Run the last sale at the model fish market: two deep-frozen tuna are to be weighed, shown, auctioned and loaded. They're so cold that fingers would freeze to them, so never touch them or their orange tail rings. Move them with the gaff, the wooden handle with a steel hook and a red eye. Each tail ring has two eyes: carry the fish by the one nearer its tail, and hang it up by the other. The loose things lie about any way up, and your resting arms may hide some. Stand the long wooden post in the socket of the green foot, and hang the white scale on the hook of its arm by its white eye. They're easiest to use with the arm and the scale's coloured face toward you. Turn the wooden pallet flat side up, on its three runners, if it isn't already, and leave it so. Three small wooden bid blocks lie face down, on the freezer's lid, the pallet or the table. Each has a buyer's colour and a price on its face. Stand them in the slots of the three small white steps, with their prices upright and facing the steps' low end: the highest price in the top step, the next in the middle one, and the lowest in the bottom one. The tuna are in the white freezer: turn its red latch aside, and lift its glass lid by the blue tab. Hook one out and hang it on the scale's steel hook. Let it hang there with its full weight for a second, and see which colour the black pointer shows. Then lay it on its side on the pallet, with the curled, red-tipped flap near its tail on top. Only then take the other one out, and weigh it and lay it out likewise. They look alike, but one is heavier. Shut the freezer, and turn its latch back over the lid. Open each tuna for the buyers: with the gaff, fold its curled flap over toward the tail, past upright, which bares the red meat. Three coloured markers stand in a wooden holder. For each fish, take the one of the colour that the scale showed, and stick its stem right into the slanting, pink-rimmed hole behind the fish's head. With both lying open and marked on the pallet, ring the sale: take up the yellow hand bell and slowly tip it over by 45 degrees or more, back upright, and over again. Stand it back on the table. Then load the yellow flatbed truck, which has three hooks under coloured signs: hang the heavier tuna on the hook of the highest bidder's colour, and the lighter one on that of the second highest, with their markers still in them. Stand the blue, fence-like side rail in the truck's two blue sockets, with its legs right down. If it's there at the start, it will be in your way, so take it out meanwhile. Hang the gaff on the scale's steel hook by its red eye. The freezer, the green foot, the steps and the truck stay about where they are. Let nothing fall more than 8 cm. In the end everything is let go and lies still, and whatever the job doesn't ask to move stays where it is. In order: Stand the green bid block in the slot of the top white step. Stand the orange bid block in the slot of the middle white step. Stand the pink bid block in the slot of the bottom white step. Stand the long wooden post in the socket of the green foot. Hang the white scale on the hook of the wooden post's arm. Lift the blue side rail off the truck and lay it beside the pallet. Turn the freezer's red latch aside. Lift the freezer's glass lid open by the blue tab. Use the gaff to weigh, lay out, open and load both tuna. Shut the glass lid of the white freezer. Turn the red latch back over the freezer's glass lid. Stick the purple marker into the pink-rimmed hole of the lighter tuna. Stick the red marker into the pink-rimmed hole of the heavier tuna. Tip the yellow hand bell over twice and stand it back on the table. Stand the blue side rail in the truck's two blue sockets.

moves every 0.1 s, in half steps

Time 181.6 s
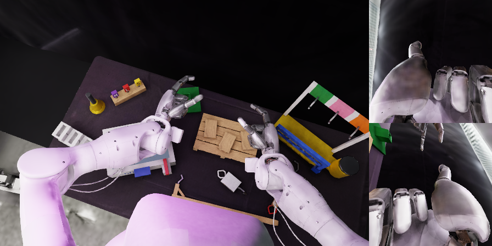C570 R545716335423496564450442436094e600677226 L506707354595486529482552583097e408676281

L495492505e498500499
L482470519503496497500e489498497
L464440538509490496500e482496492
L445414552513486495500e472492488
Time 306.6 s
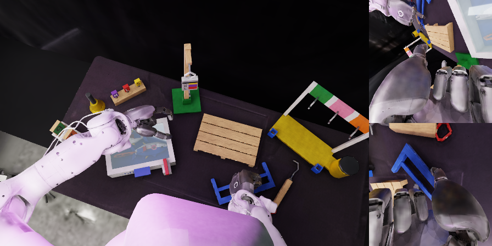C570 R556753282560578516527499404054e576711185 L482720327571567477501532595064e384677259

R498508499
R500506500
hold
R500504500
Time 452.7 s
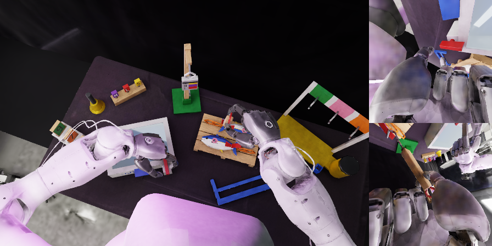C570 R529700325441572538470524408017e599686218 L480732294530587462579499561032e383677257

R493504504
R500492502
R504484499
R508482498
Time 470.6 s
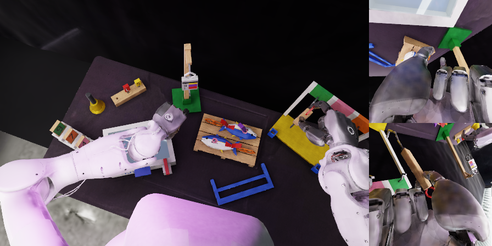C570 R582690326463573557428515433017e609674203 L490732339511592537534462586032e397676274

L429516575480464484500e496506491
L398518597474448476500e493508489
L371518605472440468500e492510485
L354516601473436463500e490510484
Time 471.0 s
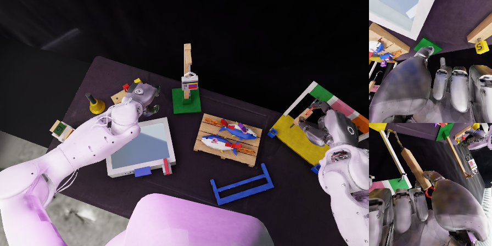C570 R582690326463573557428515433017e609674203 L470735358516596525496476597032e396678271

L352514585476438460500e490508486
L362510566483444463500e490508486
L388506546489454470500e493506487
L433502522493474481500e496504493
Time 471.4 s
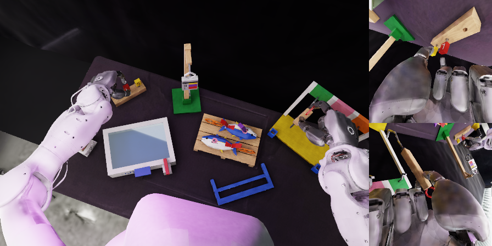C570 R582690326463573557428515433017e609674203 L439737374534592522450498587032e394680269

L477500508499492494500e497500497
hold
hold
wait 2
L502510501500498500500
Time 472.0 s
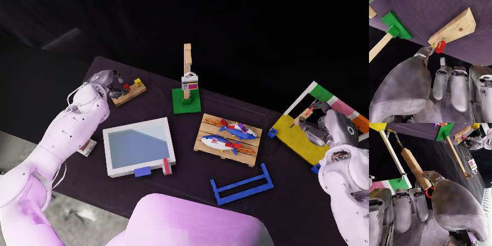C570 R582690326463573557428515433017e609674203 L438737374534591522448499586032e394680268

L505518505500496500500
L510522506
L510522506
L509518504500498500500
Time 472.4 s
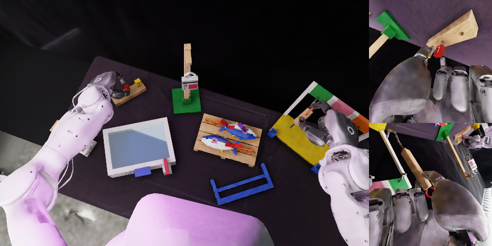C570 R582690326463573557428515433017e609674203 L439742376534591523446499584032e397682270

L507512502
L505512503
L505506503500502500467
L504502501500502500467
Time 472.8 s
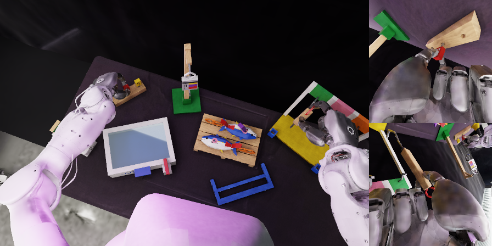C570 R582690326463573557428515433017e609674203 L440744376534591523446499584011e398683270

L500500500500500500492
L500500500500500500492
L500500500500500500492
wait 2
L502488500
L502476500
L498472500
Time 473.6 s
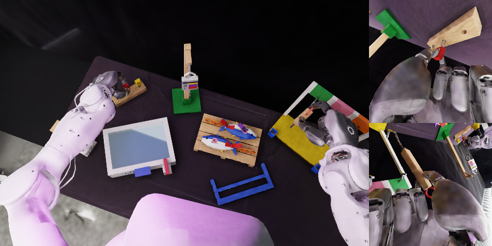C570 R582690326463573557428515433017e609674203 L440741376534591523446499584011e397682270

L498472500
L498472500
L498472500
L498478500
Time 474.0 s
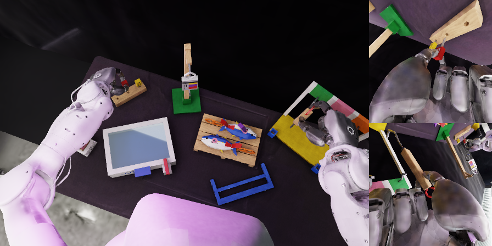C570 R582690326463573557428515433017e609674203 L440735376534591523446499584011e396680270

L500490500
hold
hold
hold
L523494492498508499492e500498502
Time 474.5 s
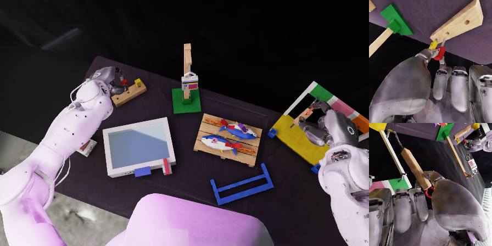C570 R582690326463573557428515433017e609674203 L440734376534591523446499584011e395680270

L589478466491528498492e502492510
L657460425485550497492e507484519
L691448380481568498492e510478522
L688446340479580505492e510474526
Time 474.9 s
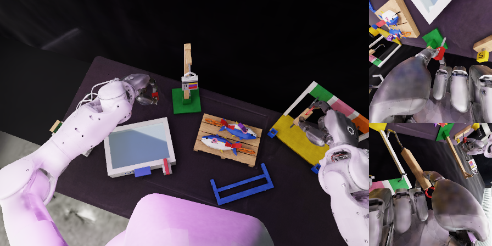C570 R582690326463573557428515433017e609674203 L475725354538592494487512598011e397676274

L657448314480582511492e512470526
L610456317482576512492e510472522
L564470349487560513492e508478517
L529482407492536510492e505486511
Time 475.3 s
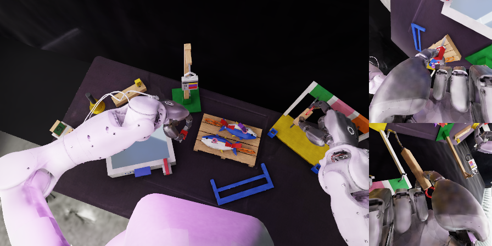C570 R582690326463573557428515433017e609674203 L496717321521593468533524591011e399671278

L509494467497512503492e503494503
L503498495
hold
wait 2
L509504502502502501492e510502506
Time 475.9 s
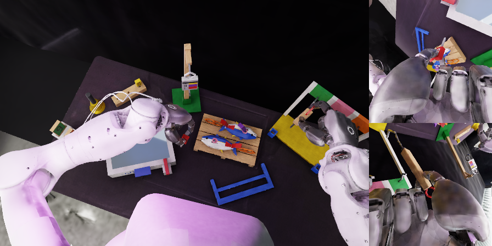C570 R582690326463573557428515433017e609674203 L497716317517592466537526589011e400670279

L535514508505508503492e533506519
L567522513510514506492e564510536
L593526511514520509492e588510542
L607526509519526512492e605504543
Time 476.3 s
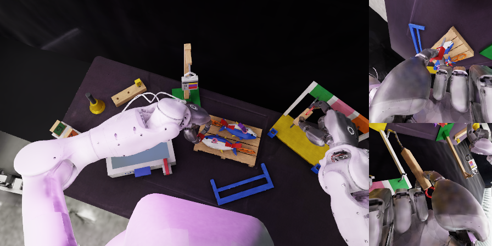C570 R582690326463573557428515433017e609674203 L512722320508596473546520586011e414672286

L608522505522526513492e610496537
L597516501522524513492e601490527
L576508500519520512492e582488517
L547502499512512507492e551490508
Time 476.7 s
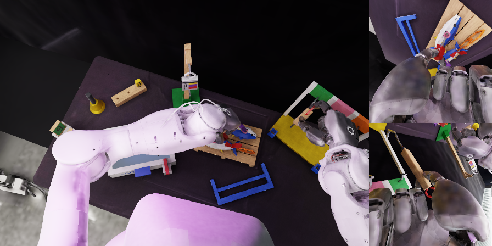C570 R582690326463573557428515433017e609674203 L530725320496599487558513581011e433670292

L518500498505506503492e519496504
hold
hold
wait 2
L496508501500500498492
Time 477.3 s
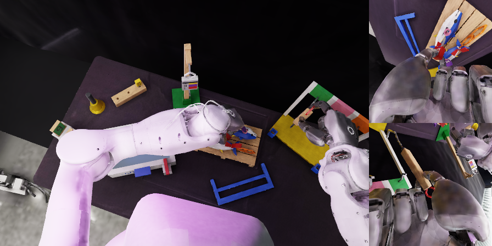C570 R582690326463573557428515433017e609674203 L532725320495599489559512580011e435670292

L490516502499500496492
L488516503499500496492
L490514502501500496492
L494508501
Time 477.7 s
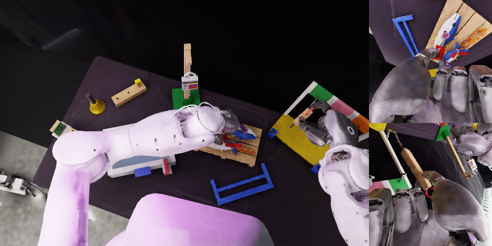C570 R582690326463573557428515433017e609674203 L530728321498599489560510580011e432671291

L496508501
L496510501
L494512501
L494510501500500498492
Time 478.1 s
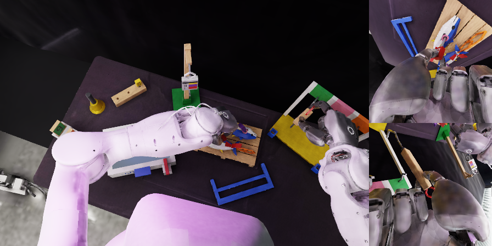C570 R582690326463573557428515433017e609674203 L529730321499599489560510580011e432672291

L494508501
L496508501
L498506500
L496506501
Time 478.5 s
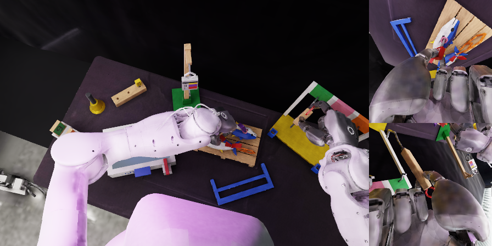C570 R582690326463573557428515433017e609674203 L528731321499599489560510579011e431672291

L496508501
L496508501
L496508501
L496508501
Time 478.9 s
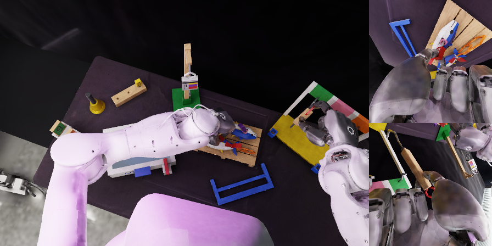C570 R582690326463573557428515433017e609674203 L527733321499599489560510579011e430672290

L498508500
L498506500
L498506500
L496508501
